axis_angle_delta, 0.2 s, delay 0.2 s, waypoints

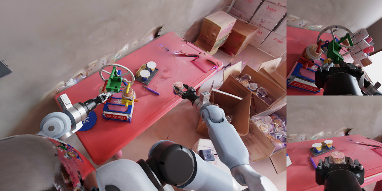R 311 -631 114, 92 -21 -34, -23 -97 -3, 54. L 421 -229 253, 31 -86 -41, -49 -51 71, 16. Camera -22 -100 883, 44 -33 -83, -59 -81 0

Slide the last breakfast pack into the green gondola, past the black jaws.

right position: 0.1 0.1 0.3; rotation: -0.50 -0.83 -0.26 1.2; gripper: 1.4
left position: 0.1 0.1 0.0; rotation: -0.48 0.03 -0.88 0.5; gripper: 0.0
